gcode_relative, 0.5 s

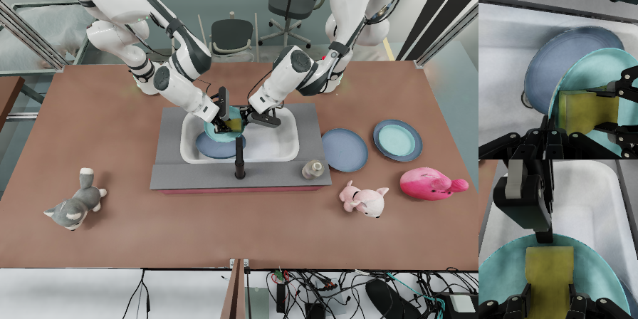R 406 -33 222, -5 51 -86, 100 3 -4, 44. L 395 39 226, 2 -43 -90, 0 -90 43, 4. Camera 826 24 937, -34 -2 -94, 0 100 -2

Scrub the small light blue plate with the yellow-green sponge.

T1 G91 G1 X-6.9 Y-6.0 Z47.8 A0.3 B0.5 C-0.1 S4.7
T2 G91 G1 X0.0 Y0.0 Z-0.2 A0.0 B0.0 C0.0 S0.2
